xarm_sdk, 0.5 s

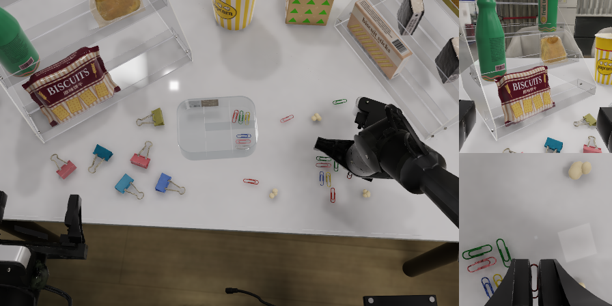R 304 -207 40, 19 -6 -98, -34 -94 -1, 4. L 180 289 178, 100 -1 -3, -1 -100 -6, 90. Camera 7 6 850, 36 1 -93, 4 -100 0
right.set_servo_cartesian([303.8, -207.2, 40.1, -179.6, -11.8, -19.7])
right.set_gripper_position(34)
left.set_servo_cartesian([180.1, 288.9, 178.1, -119.7, -86.0, -61.1])
left.set_gripper_position(850)

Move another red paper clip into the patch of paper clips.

right.set_servo_cartesian([297.9, -162.1, 36.9, -179.8, -11.9, -5.4])
right.set_gripper_position(10)
left.set_servo_cartesian([180.1, 288.9, 178.2, -119.8, -86.0, -61.0])
